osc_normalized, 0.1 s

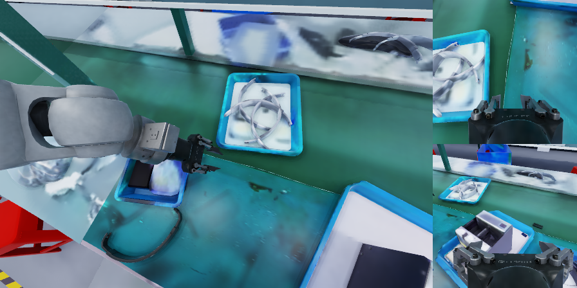R 295 -471 273, 75 29 -59, 35 -94 -1, 102. L 549 87 86, 24 -46 -85, -97 -13 -20, 38. Camera 434 -7 504, 35 26 -90, 34 -93 -14

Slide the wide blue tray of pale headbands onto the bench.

[0.000, 0.000, 0.000, 0.000, 0.000, 0.000, -1.00, 0.051, -0.042, -0.015, 0.002, -0.003, 0.005, 0.24]
